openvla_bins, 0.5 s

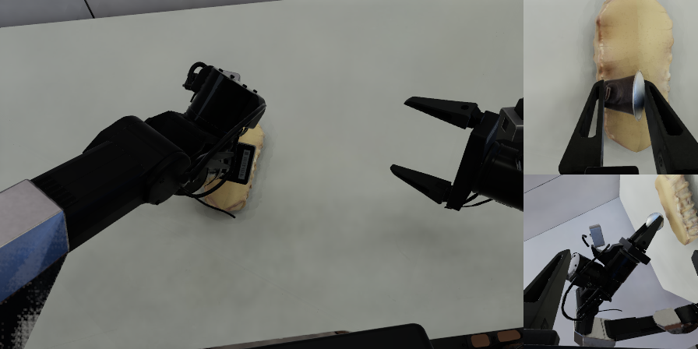R 172 -40 535, -80 -38 46, 4 73 68, 97. L -55 -32 639, 12 -13 98, 97 23 -9, 32. Camera 660, 0 -36 -93

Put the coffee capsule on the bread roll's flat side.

128 128 128 128 128 128 254 131 131 140 128 128 128 56
